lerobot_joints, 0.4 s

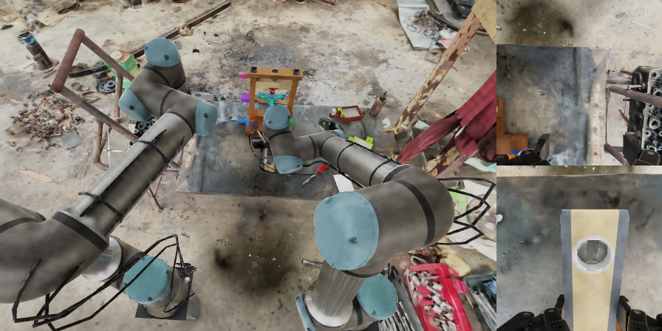R joints 108 -78 114 -144 -96 18, 519 -21 124, 32 0 -95, 1 100 0, 57. L joints 67 -100 105 -106 -86 -24, 488 270 303, 20 0 -98, -3 100 -1, 82. Camera -135 47 1015, 54 1 -84, 6 -100 2
{"right_j1.pos": 108.3, "right_j2.pos": -77.6, "right_j3.pos": 113.7, "right_j4.pos": -143.7, "right_j5.pos": -96.0, "right_j6.pos": 18.0, "right_grip.pos": 65, "left_j1.pos": 67.5, "left_j2.pos": -99.8, "left_j3.pos": 105.3, "left_j4.pos": -106.3, "left_j5.pos": -85.8, "left_j6.pos": -23.5, "left_grip.pos": 94}

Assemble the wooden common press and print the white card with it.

{"right_j1.pos": 107.9, "right_j2.pos": -75.7, "right_j3.pos": 111.6, "right_j4.pos": -144.0, "right_j5.pos": -96.2, "right_j6.pos": 17.8, "right_grip.pos": 18, "left_j1.pos": 67.5, "left_j2.pos": -99.8, "left_j3.pos": 105.3, "left_j4.pos": -106.3, "left_j5.pos": -85.8, "left_j6.pos": -23.5, "left_grip.pos": 94}
